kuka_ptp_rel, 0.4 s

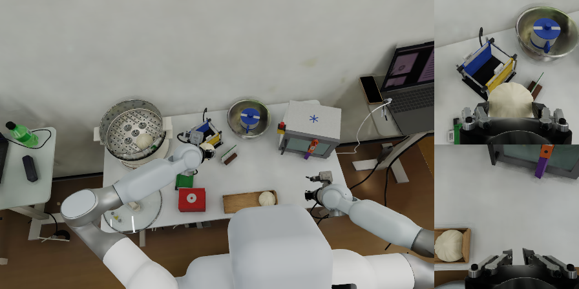R joints -27 -2 -37 127 116 -28 42, 337 -353 142, 34 -1 -94, -3 -100 0, 17. L joints -25 -46 66 -105 -128 34 -51, 552 73 238, 46 -19 -87, -36 -93 2, 68. Camera 14 57 1409, 43 -3 -90, -11 -99 -2

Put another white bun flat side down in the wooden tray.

R: GRIP(16.7)
L: PTP_REL {A1 1.94, A2 -3.42, A3 5.41, A4 -6.10, A5 9.26, A6 -1.48, A7 5.81}
L: GRIP(55.5)
